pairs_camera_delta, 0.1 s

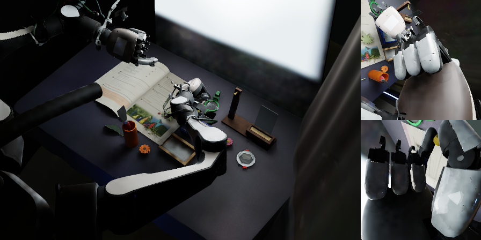R 68 -25 1401, 8 63 78, -9 78 -62, 10, tips 22 84 71, 24 51 78, 9 71 10, 26 66 -2, 39 65 -17. L -124 -218 1260, 28 41 87, 81 38 -44, 88, tips 34 -121 79, 29 -6 84, 25 -66 19, 40 -65 2, 52 -63 -12. Camera 1119, 0 -62 -79

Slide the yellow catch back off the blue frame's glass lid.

R: position x=+3 y=-3 z=+2 grip=-10 thumb thumb_x=+0 thumb_y=+0 thumb_z=+0 | L: position x=+0 y=+0 z=+0 grip=+6 thumb thumb_x=+0 thumb_y=+0 thumb_z=+0 index index_x=+0 index_y=+0 index_z=+0
